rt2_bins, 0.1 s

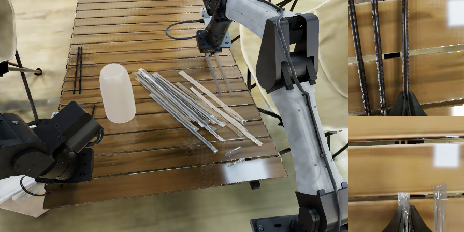R 579 -209 16, 35 1 -94, 5 -100 1, 7. L 177 168 24, 34 -2 -94, -6 -100 0, 4. Camera -81 2 551, 59 -10 -80, -10 -99 5

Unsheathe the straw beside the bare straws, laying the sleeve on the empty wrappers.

0 128 128 128 128 128 128 255 128 128 128 128 128 128 251
